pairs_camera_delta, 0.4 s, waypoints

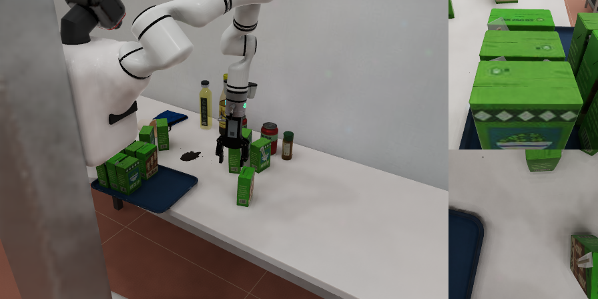R 22 29 1208, -5 92 38, 96 16 -25, 55. L -365 71 1409, 63 78 5, -49 44 -75, 0. Camera 788, 0 -86 -51

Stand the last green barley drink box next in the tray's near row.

R: position x=+38 y=+9 z=-17 rotation rx=-0.9 ry=-1.1 rz=-1.0 grip=+1 | L: position x=+0 y=+0 z=+0
